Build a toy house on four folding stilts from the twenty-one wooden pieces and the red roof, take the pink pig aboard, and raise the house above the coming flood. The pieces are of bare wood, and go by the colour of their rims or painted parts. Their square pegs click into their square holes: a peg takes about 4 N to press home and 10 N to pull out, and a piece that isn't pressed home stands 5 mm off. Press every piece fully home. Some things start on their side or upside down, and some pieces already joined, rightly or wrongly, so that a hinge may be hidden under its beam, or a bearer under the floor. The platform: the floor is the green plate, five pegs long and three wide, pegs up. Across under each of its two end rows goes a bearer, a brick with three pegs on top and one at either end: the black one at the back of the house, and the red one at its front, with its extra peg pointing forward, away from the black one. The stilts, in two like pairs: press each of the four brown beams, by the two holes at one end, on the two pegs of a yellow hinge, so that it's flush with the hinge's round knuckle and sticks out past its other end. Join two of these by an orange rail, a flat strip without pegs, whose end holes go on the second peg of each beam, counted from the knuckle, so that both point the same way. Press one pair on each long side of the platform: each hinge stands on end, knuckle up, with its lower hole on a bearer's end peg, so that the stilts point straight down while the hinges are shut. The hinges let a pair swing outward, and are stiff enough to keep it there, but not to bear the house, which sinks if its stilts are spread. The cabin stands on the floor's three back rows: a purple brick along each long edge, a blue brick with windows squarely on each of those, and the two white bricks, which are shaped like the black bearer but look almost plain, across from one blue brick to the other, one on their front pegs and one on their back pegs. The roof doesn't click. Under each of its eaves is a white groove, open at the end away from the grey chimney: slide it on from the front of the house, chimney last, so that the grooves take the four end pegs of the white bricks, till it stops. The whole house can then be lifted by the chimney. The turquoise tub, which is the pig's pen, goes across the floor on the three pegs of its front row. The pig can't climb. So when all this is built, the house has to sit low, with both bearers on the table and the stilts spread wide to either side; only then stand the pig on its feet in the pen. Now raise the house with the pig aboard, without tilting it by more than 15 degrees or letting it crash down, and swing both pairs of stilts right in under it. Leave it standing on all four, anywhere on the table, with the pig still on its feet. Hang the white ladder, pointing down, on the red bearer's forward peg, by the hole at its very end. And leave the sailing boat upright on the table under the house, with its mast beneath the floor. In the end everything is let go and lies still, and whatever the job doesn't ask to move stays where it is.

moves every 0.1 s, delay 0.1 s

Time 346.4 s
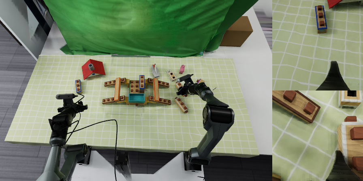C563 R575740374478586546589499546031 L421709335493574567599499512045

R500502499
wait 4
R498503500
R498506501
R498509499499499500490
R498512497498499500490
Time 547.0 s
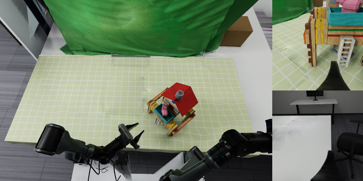C563 R637638271598518502501503400050 L508709302574526562564501423044

R487483432501531494500
R480483434501531494500
R474484434500532494500
R467484437499532495500
R462484440499532495500
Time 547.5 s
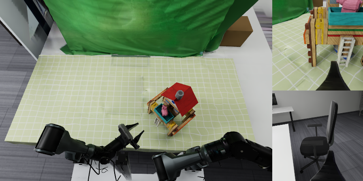C563 R630635243590514458457504410050 L508709302574526562564501423044

R456484445499532495500
R451485448498532495500
R450486457498530495500
R451487463497527495500
R467489477498517496500
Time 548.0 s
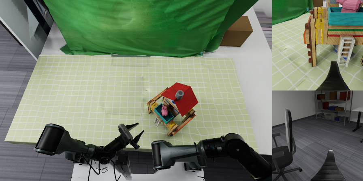C563 R613632223564510424423503436050 L508709302574526562564501423044

R481491489498509496500
R491493496499503497500
R495494499
R496495499
R496495499
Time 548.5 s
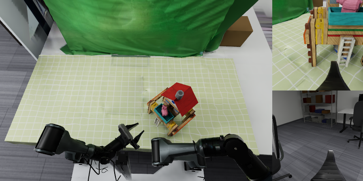C563 R607631219555508417417504445050 L508709302574526562564501423044

R496495499
R497496500
R498497500
hold
hold
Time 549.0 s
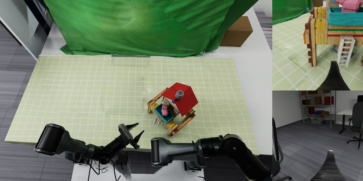C563 R606630219555507416416505446050 L508709302574526562564501423044

hold
hold
hold
hold
hold
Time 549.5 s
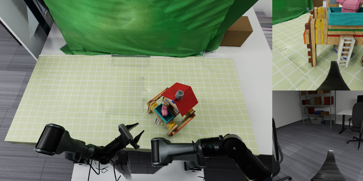C563 R606630218554507416416505446050 L508709302574526562564501423044

hold
hold
hold
hold
hold
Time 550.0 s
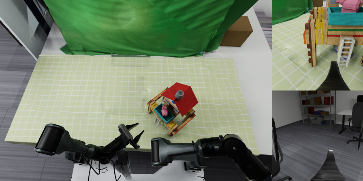C563 R606629218554507416416506446050 L508709302574526562564501423044

hold
hold
hold
hold
hold
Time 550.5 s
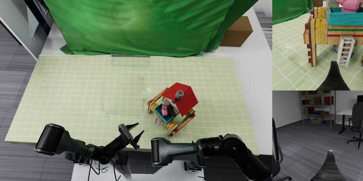C563 R606629218554507416416506446050 L508709302574526562564501423044

done
